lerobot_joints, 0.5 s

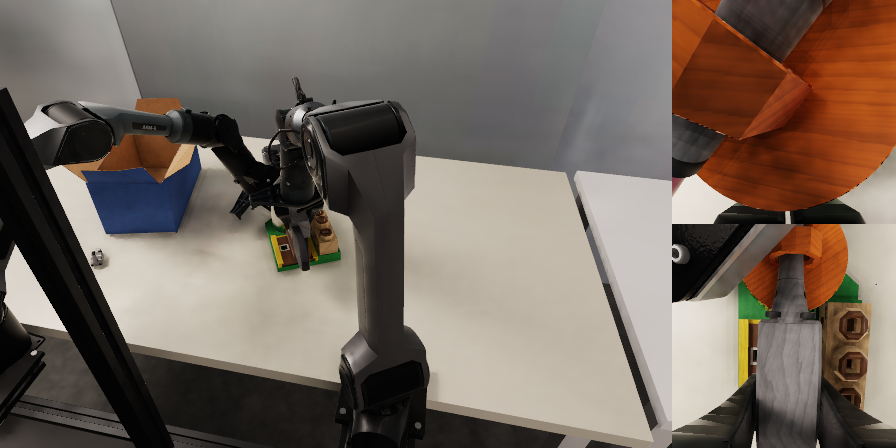R joints 32 102 -67 2 48 3, 318 -98 91, 20 10 -97, 46 -89 0, 34. L joints -22 134 -101 -26 45 103, 428 -19 13, 15 -41 -90, -88 37 -32, 0. Camera -316 -294 630, 75 15 -64, 20 -98 1
{"right_j1.pos": 32.3, "right_j2.pos": 101.9, "right_j3.pos": -67.3, "right_j4.pos": 2.0, "right_j5.pos": 48.1, "right_j6.pos": 3.1, "right_grip.pos": 34, "left_j1.pos": -22.3, "left_j2.pos": 134.3, "left_j3.pos": -100.6, "left_j4.pos": -26.2, "left_j5.pos": 44.6, "left_j6.pos": 102.7, "left_grip.pos": 0}

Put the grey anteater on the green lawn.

{"right_j1.pos": 32.4, "right_j2.pos": 102.9, "right_j3.pos": -67.8, "right_j4.pos": 1.5, "right_j5.pos": 45.7, "right_j6.pos": 3.9, "right_grip.pos": 0, "left_j1.pos": -22.5, "left_j2.pos": 134.9, "left_j3.pos": -100.5, "left_j4.pos": -26.4, "left_j5.pos": 45.6, "left_j6.pos": 103.1, "left_grip.pos": 0}
